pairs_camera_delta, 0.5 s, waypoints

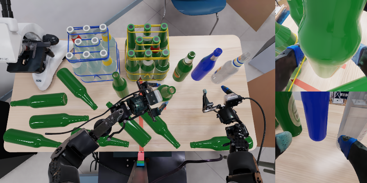R 331 -9 771, -23 -84 50, 97 -24 5, 77. L 100 9 702, 81 -32 48, 40 92 -6, 65. Camera 873, -2 -25 -97

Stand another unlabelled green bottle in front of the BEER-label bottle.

R: position x=+0 y=+0 z=+0 rotation rx=+0.0 ry=-0.1 rz=+0.0 grip=+1 | L: position x=+53 y=-25 z=+25 rotation rx=-5.3 ry=+1.9 rz=-8.1 grip=-41
